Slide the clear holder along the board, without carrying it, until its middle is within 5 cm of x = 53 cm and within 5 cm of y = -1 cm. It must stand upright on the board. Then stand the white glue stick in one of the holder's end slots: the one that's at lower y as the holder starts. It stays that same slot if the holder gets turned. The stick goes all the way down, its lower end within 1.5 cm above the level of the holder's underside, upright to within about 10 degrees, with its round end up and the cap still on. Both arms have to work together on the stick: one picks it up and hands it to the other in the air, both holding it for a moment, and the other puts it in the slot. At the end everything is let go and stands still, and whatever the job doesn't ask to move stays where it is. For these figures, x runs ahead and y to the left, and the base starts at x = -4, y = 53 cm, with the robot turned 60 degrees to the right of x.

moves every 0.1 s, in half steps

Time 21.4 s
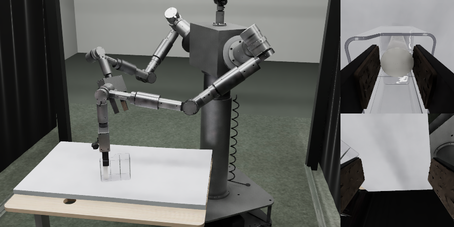C519 R440661710535589469547512587067e470639788 L431694637501600500483500599031e520628631 E500545

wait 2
L500494500
L500490500
L500476500
L500464500
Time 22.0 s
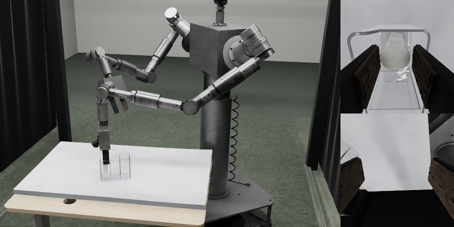C519 R440661710535589469547512587067e470639788 L431691638501600500484500599031e520628631 E500545

L500448500
L500434500
L497426501500498500518
L498424499500498500518
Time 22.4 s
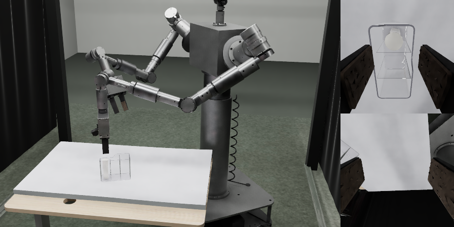C519 R440661710535589469547512587067e470639788 L431679638501600500484500599045e518625631 E500545

L498440499499500502514
L498460499500500500510
L500482500
L500494500
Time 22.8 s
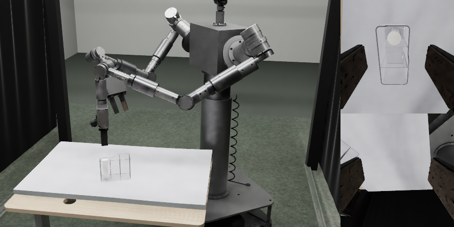C519 R440661710535589469547512587067e470639788 L430669638500600500484500599059e515623630 E500545

hold
hold
hold
hold
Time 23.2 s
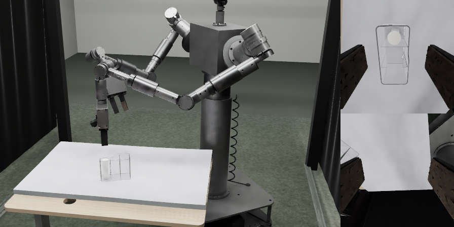C519 R440661710535589469547512587067e470639788 L430669638501600500484500599059e515623630 E500545

hold
hold
hold
hold
